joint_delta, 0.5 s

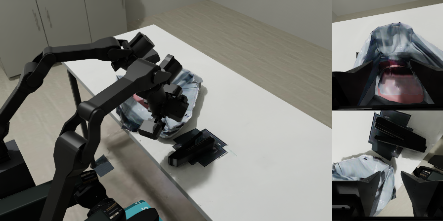R joints 16 125 128 -73 -1 80, 475 -110 102, 32 10 -94, -84 -42 -33, 47. L joints -19 133 131 -47 -17 -9, 582 106 105, 68 8 -73, -1 -99 -12, 86. Camera 58 -688 742, 45 62 -64, 81 -59 0

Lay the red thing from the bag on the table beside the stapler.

R509490487512489586499
